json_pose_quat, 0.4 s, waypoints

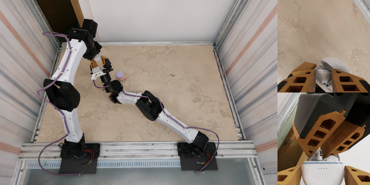R 452 223 202, 75 35 56, 11 -90 42, 49. L 458 243 229, 42 11 -90, 71 -66 25, 15. Camera -174 0 939, 49 0 -87, -1 -100 0
{"right": {"position": [0.452, 0.223, 0.202], "rotation": [0.041, 0.414, 0.218, 0.883], "gripper": 0.049}, "left": {"position": [0.458, 0.243, 0.229], "rotation": [0.039, 0.885, 0.410, 0.218], "gripper": 0.015}}

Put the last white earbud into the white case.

{"right": {"position": [0.451, 0.222, 0.204], "rotation": [0.040, 0.412, 0.214, 0.885], "gripper": 0.008}, "left": {"position": [0.457, 0.242, 0.231], "rotation": [0.043, 0.885, 0.411, 0.217], "gripper": 0.028}}
